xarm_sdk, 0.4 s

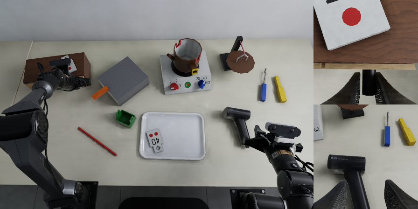R 225 -325 177, 78 -7 -62, -10 -100 -1, 45. L 441 396 68, 44 9 -89, 18 -98 -1, 19. Camera 0 -1 855, 41 5 -91, 5 -100 -3
right.set_servo_cartesian([224.6, -324.8, 176.6, -179.5, -51.9, -6.0])
right.set_gripper_position(390)
left.set_servo_cartesian([440.6, 396.2, 67.5, -179.2, -26.5, 10.2])
left.set_gripper_position(161)

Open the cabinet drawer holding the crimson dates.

right.set_servo_cartesian([224.6, -324.6, 176.5, -179.4, -51.9, -6.1])
right.set_gripper_position(400)
left.set_servo_cartesian([441.5, 394.6, 67.2, -179.2, -26.6, 10.0])
left.set_gripper_position(68)
